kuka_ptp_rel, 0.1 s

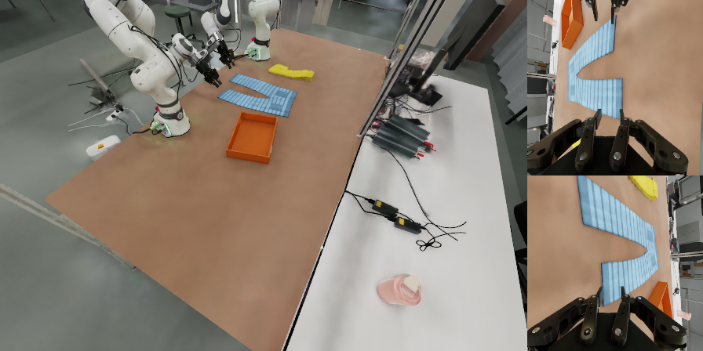R joints 5 -40 111 -147 -13 147 37, 2 -99 62, 72 12 -69, 69 -2 72, 40. L joints -25 -47 -107 -152 -12 144 -27, -52 142 71, 66 -15 -73, -75 -6 -66, 40. Camera 873 -1142 877, -24 53 -81, 88 48 5

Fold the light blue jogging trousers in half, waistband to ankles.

R: PTP_REL {A1 0.10, A2 -0.05, A3 -0.08, A4 0.00, A5 0.18, A6 0.12, A7 0.05}
R: GRIP(40.3)
L: PTP_REL {A1 0.07, A2 -0.01, A3 0.03, A4 -0.06, A5 -0.18, A6 0.10, A7 0.27}
L: GRIP(40.2)
